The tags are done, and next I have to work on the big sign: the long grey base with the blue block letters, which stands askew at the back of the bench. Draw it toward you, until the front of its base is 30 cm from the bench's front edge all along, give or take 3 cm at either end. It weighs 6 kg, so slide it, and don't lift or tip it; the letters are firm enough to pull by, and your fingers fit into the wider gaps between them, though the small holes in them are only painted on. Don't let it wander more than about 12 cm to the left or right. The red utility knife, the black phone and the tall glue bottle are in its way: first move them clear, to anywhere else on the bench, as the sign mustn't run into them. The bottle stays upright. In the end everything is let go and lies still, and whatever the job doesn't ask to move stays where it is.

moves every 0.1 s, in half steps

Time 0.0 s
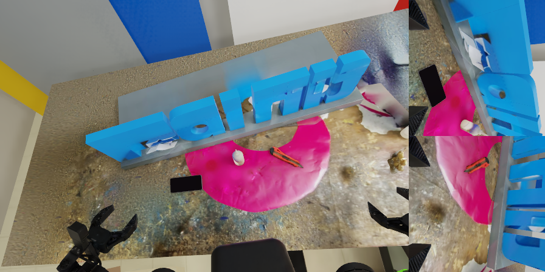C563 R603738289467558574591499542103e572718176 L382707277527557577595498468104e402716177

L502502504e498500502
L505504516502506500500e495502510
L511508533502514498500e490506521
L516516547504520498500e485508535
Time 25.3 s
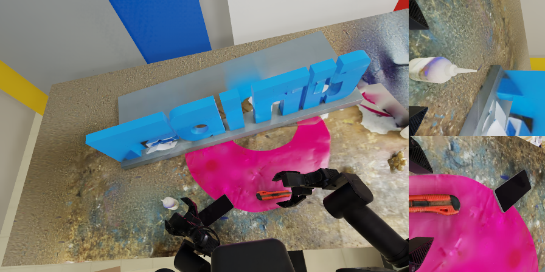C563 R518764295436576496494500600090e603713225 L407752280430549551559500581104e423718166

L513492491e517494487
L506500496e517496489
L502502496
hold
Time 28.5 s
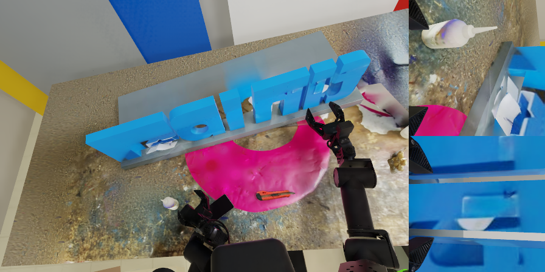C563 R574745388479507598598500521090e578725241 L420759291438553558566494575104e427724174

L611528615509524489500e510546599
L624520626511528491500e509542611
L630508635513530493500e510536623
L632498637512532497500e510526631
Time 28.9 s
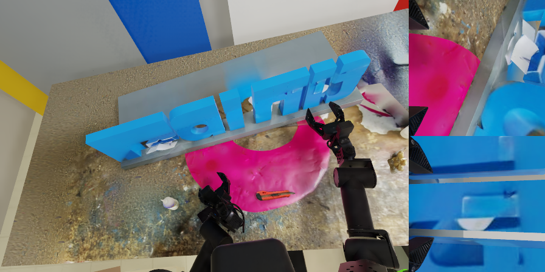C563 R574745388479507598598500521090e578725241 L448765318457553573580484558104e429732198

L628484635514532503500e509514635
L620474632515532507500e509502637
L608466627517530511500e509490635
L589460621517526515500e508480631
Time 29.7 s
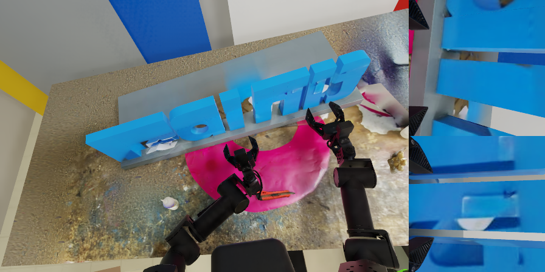C563 R574745388479507598598500521090e578725241 L482755361479532592597494524104e432727244

L515456569513510517500e503466564
L506468551509504513500e502472546
L501478532506502506500e504482528
L501490514e501492512
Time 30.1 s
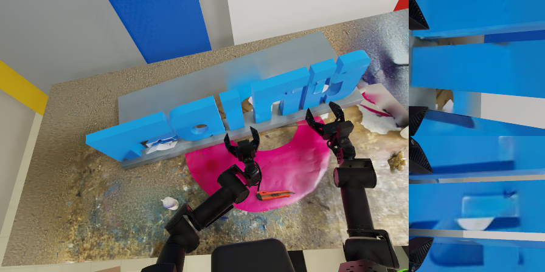C563 R574745388479507598598500521090e578725241 L484749370480526595598500521104e433722252

L498498504
hold
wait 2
L498502500500500500493
L498500500500500500493
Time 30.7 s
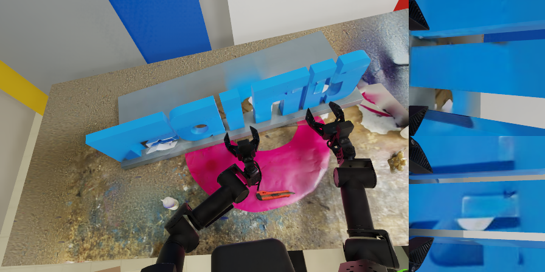C563 R574745388479507598598500521090e578725241 L484749370480526595598500520101e433722253

L498500500500500500494
hold
hold
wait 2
L500500500500500500491
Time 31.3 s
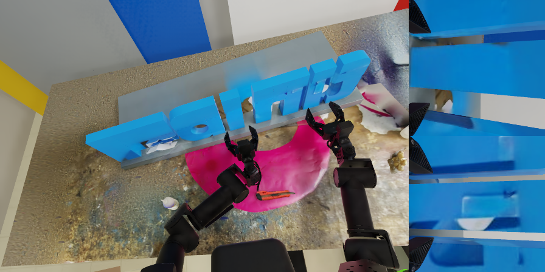C563 R574745388479507598598500521090e578725241 L484749370480526595598500520096e432722253

L500500500500500500491
L500500500500500500492
hold
hold
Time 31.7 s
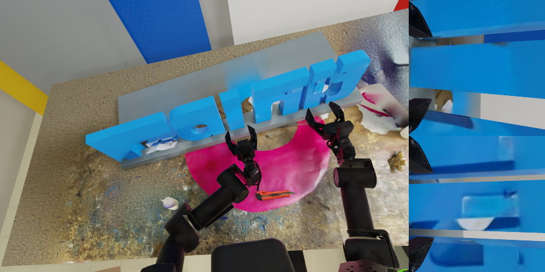C563 R574745388479507598598500521090e578725242 L484749370480526595598500520088e432722253

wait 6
R499502510 L499498510
R500504520 L497494518
R496502524 L494492524
R494502522 L494494526
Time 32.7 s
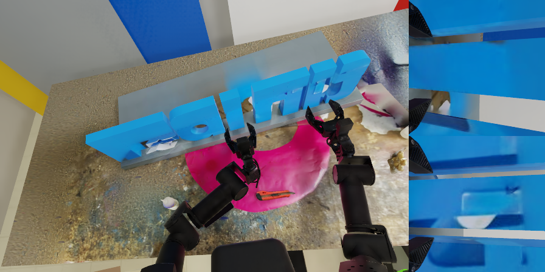C563 R574746392480507598598500520090e577724246 L483748373481526595598500520088e433720255

R492500519 L494496526e502482524
R493500517 L494496524e500482524
R492498521 L494494528
R492500525 L494498530
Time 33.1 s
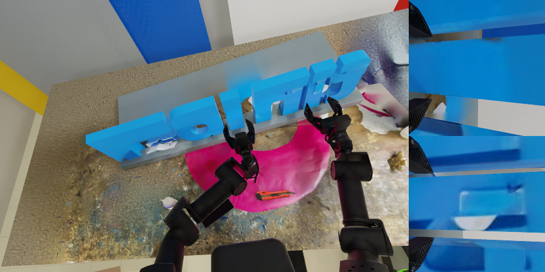C563 R574746396480507598598500520090e575722250 L482748378480526595598500520088e434718258

R490498523 L496498524500500500492
R490498521 L494496522500498500492
R493498515502500500494e504486520 L497498516500498500494
R495498514502500500494e507488517 L499498514e499484518
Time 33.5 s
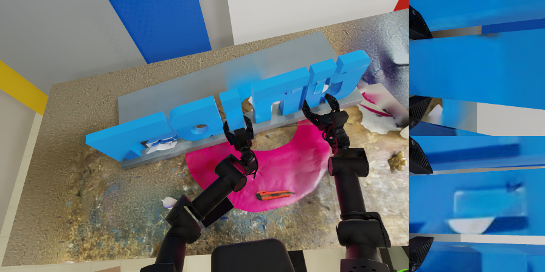C563 R572745400480506598598501520088e574720255 L481748382480526594598500521080e435716260

R498504506498498496460 L499498508500500500460e495486514
R500500502500498498460 L498494506502502502460
R502500500500500500460 L502496502502502500460
R502500500500500500460 L502496502500500500460
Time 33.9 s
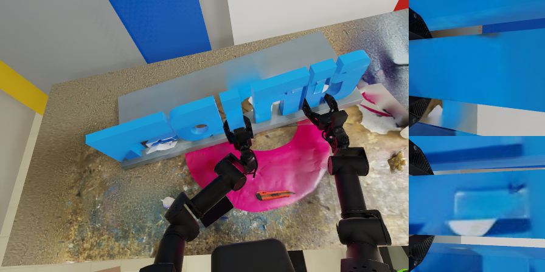C563 R572746400479507598598500521082e575719256 L481748383480526594598500521075e435715262

R502500500500500498460 L502496502500500500460
R501500490 L502496494
R501500482 L501496488
R502500474 L502496480502502500490
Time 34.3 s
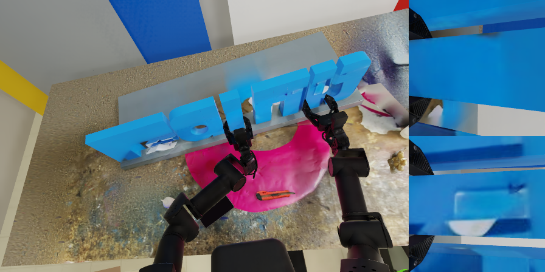C563 R572746398480507598598500520082e576720253 L481748381480527594598500520075e433715261

R502500470500502500490 L502496476
R503500468 L502496472
R502500472 L502496476500502500490e478498498
R502500472 L504496476e476498498
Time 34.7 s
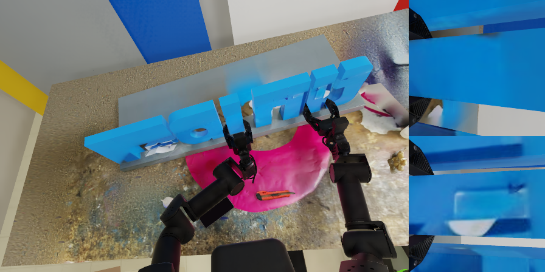C563 R572746393481507598598501519082e577723246 L480748377481527595598500519075e429716260

R502500470500502498490 L502496476502502500490
R503500468 L502496472
R502500472 L504496476502502500490
R504500472 L504498476
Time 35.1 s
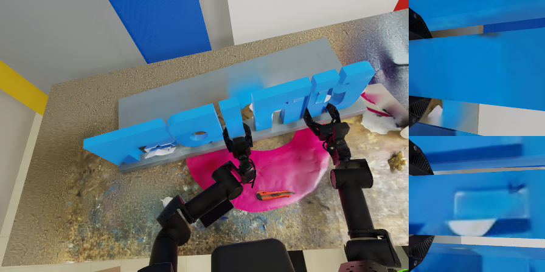C563 R572746388482507598598500518082e579725241 L480748373482526595598501518075e426717258

R502500470500502500490 L502498474500502498490
R503500468 L502498472
R502500474 L502498476
R502500472 L502498474500502500490
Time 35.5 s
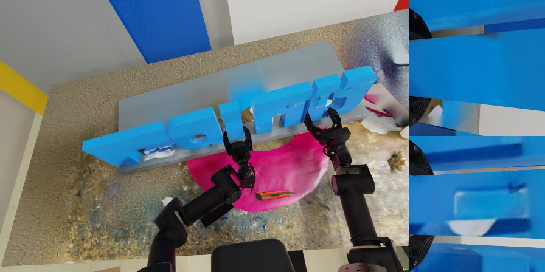C563 R572746382483507598599501517082e580726234 L480748368484526595599500517075e423717256

R502500470500502498490 L502498472e480498494
R503500468 L502498472
R502500474 L502498476502502500490
R502500472500502500490 L502498476
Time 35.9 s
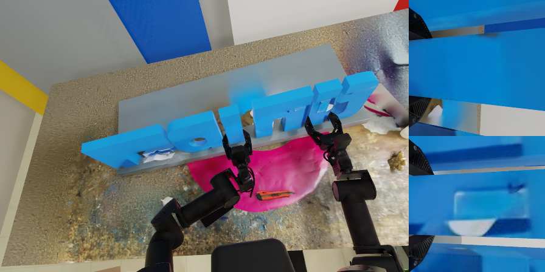C563 R572746377484507599599500516082e581727228 L480748364485526595599501516075e420717255

R502500470 L502498472
R501500468 L502498470500502498490
R500500474500502498490 L500498474
R500500474 L500498476
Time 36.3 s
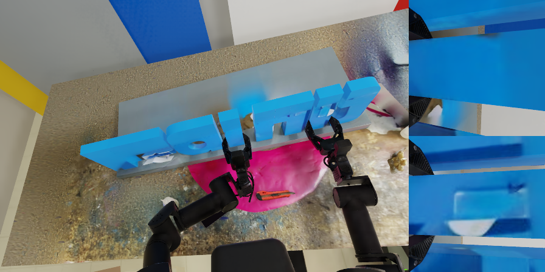C563 R572746371485507599599501515082e582727223 L480748359486526596599500515075e417718253

R500500470 L502498472500502500490
R501500468500502500490 L502498470
R502500474 L502498474e492512479
R502500474 L502498474e492512477
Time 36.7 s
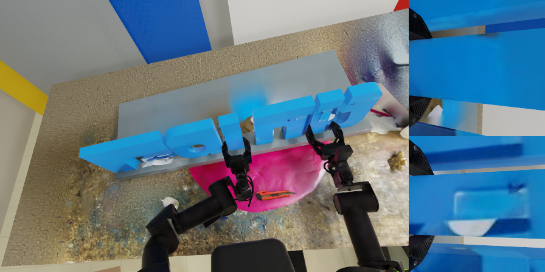C563 R571746367486507599599501514082e582727218 L479748355487526596599501514075e415719251

R500500470 L500500472500502498490
R499500468500502498490 L498500470
R500500474 L500500474
R500500474 L500500474500502500490
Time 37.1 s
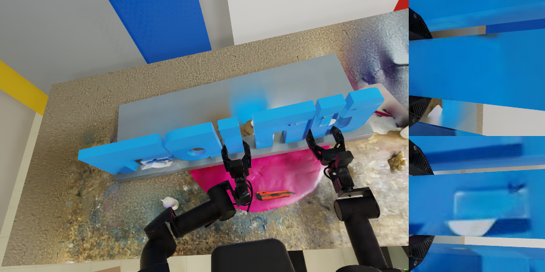C563 R571746361488507599599500512082e583727212 L479748351488526596599500512075e412720247

R500500470500502500490 L500500472
R501500468 L498500470e490510473
R500500474 L500500474e494512473
R500500474500502500490 L498500474500502498490
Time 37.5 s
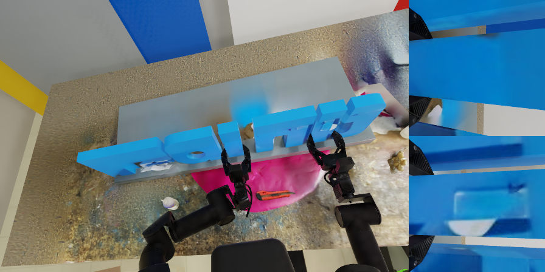C563 R571746355489507599599501511082e583726207 L479748346489526596599501511075e411721244

R498500470 L498500472
R499500468500502498490 L498500470
R500500474 L500500474
R500500474 L498500474500502500490
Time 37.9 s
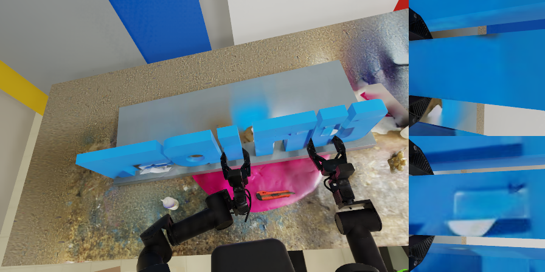C563 R570746350490507599599500510082e583725202 L478748342490526596600500510075e408721241

R498500470500502500490 L498500470e490510469
R499500468 L497500468e491512465
R500500474 L498502472
R498500474500502500490 L498502474498502498490
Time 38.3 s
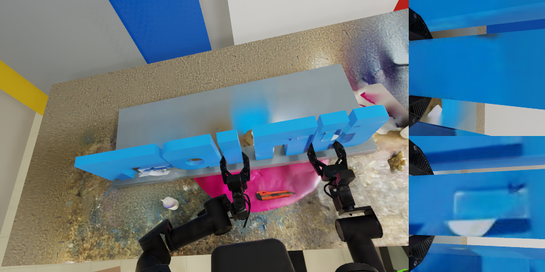C563 R570746345491507599600501509082e583724197 L478748337491525596600501509075e407722237

R498500472 L496502472
R499500468500502500490e506488474 L496502470
R500500474 L498502472
R498500474500502498490 L498502472500502500490e494508469
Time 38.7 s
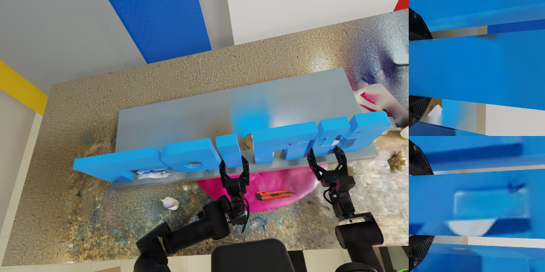C563 R569746339492507599600501508082e583722192 L477748333493526596600500507075e404722235

R498500472 L496502470e493508465
R500500478 L498502476
R500500480500502500490 L498502476
R500500476 L498502474
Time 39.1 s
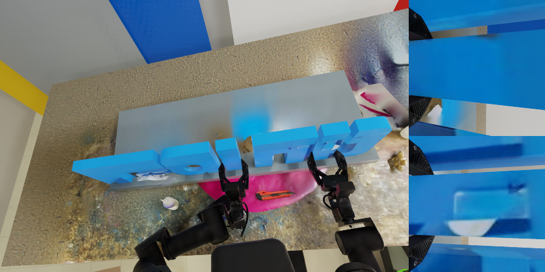C563 R569746335493507599600500507082e583721189 L476748330493525596600500507075e403723231

R500500476 L498502474500502500490
R500500478 L498502476
R501498486500502500514 L499500488498500500514e500506478
R503494492 L500498496498500500506e506508480
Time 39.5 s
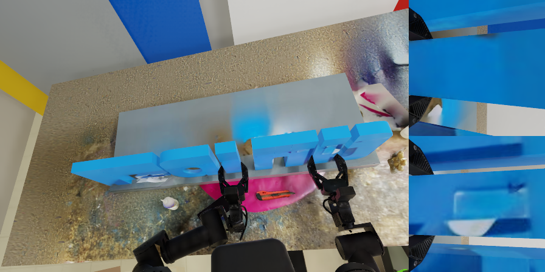C563 R569745332494507600600501506085e583719185 L476747327494526596600501506078e402723228

R503494486500502498507e513488491 L501498488
R500496478e515484485 L500498480
R495500484 L499500484
R495498484 L499500484500500500507
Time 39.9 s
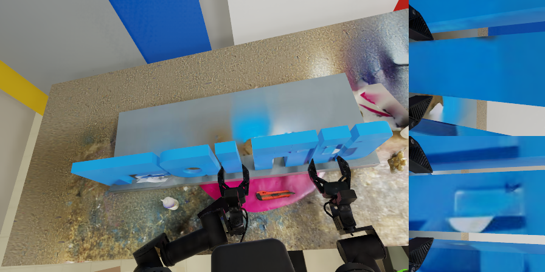C563 R569745329495507600600500505091e584717183 L476747324494526597600500506081e402723226

R497492482 L499496482500500500507
R499494482 L502498480498500500505e502506474
R502488480 L500492480e504508472
R502482478 L500488478
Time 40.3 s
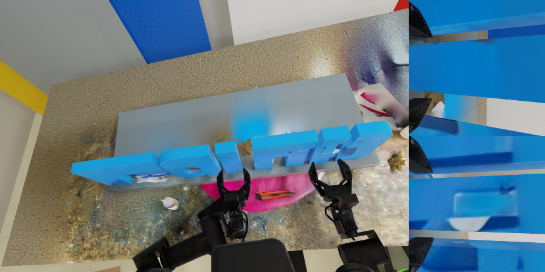C563 R569743325495507600600500505090e585715180 L477745320495526596600500505087e402724222

R502476480 L500480480
R499476484 L499478484
R499474488 L499476488
R499472490 L499476490e506506480
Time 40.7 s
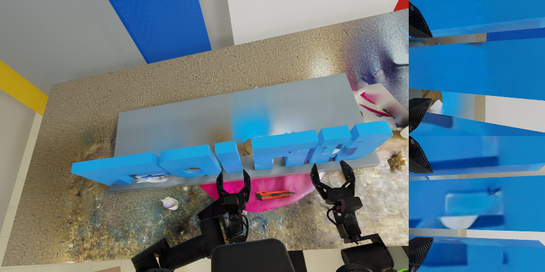C563 R569738322495507600600500505090e586712176 L477740317495526596600501505087e401724221

R500482494 L498484496e508506481
R498494496 L500498496
hold
hold
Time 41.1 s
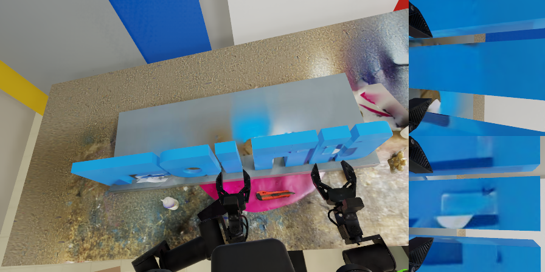C563 R569737322495507600600500505090e586711176 L477739317495526596600500505087e402724219

hold
hold
hold
hold
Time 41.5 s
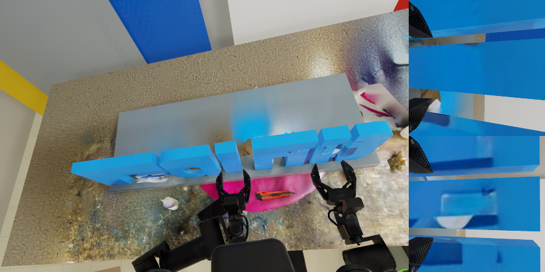C563 R569736321494507600600500506090e586711175 L477739317495526596600500506087e402725219

hold
hold
hold
hold
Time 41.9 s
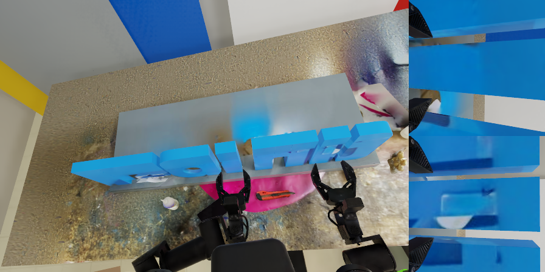C563 R569736321494507600600500506090e586710175 L477739317495526596600500506087e402725219

hold
hold
hold
hold
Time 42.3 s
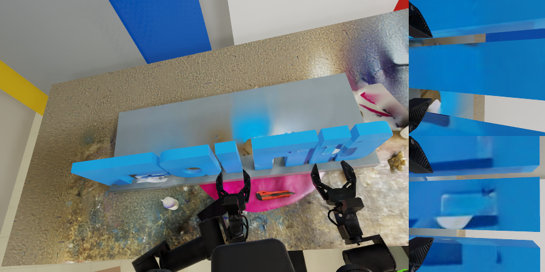C563 R569736321494507600600500506090e586710175 L477739317495526596600500506087e402725219

done
